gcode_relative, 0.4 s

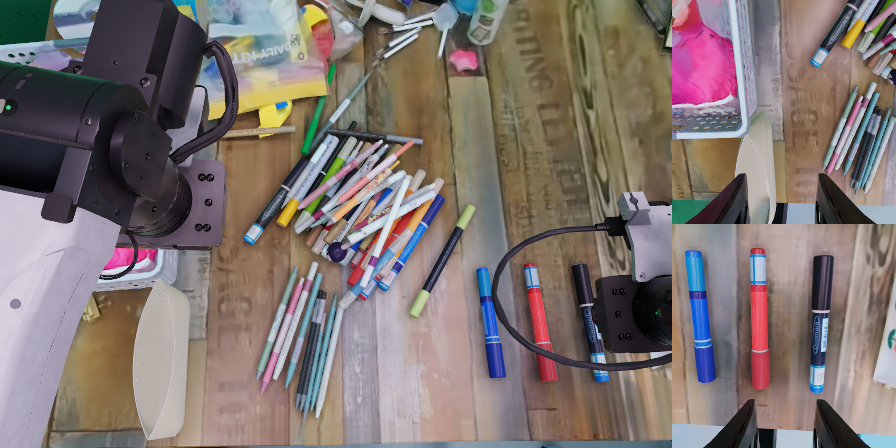R 209 -283 149, 15 -1 -99, -8 -100 -1, 28. L 339 125 241, 18 6 -98, -16 -98 -9, 35. Camera 157 8 723, 31 -5 -95, -15 -99 0

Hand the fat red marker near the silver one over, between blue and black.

M2
